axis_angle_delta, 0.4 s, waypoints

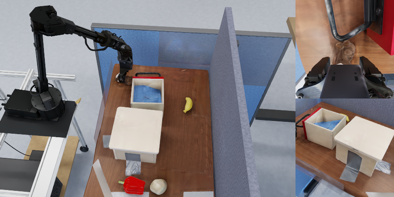R 221 196 40, 1 1 -100, 2 -100 -1, 55. Camera 430 -474 834, -10 58 -81, 99 16 -1

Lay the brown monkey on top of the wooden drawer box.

position: -0.1 -0.1 -2.2; rotation: -0.76 0.65 -0.05 0.8; gripper: 1.5
